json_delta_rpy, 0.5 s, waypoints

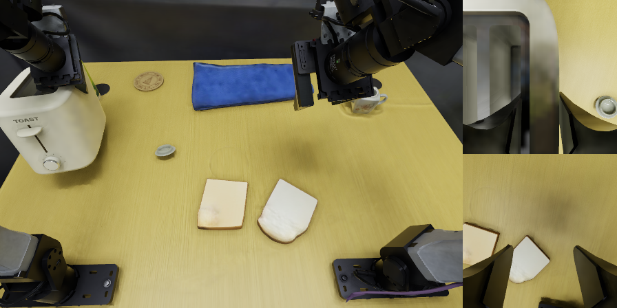R 272 -175 229, 60 14 -79, 20 -98 -3, 72. L 374 332 182, 58 14 -80, 20 -98 -3, 36. Camera -81 -9 557, 58 -1 -82, -2 -100 0

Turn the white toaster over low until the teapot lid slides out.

{"right": {"position": {"x": 11.5, "y": 69.8, "z": -20.0}, "rotation": {"roll": 2.0, "pitch": -9.7, "yaw": -0.4}}, "left": {"position": {"x": 10.1, "y": 5.8, "z": 12.0}, "rotation": {"roll": 2.9, "pitch": -8.9, "yaw": 0.3}, "grip": 0.00}}
